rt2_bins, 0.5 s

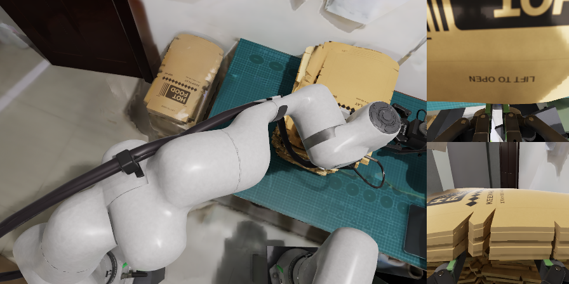R 463 -506 178, 38 92 -2, 92 -38 -1, 91. L 315 -336 191, 0 1 -100, -42 -91 -1, 16. Camera 80 -15 1073, 31 0 -95, 3 -100 1

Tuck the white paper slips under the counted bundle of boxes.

0 128 128 119 128 127 128 0 128 128 128 128 128 128 255
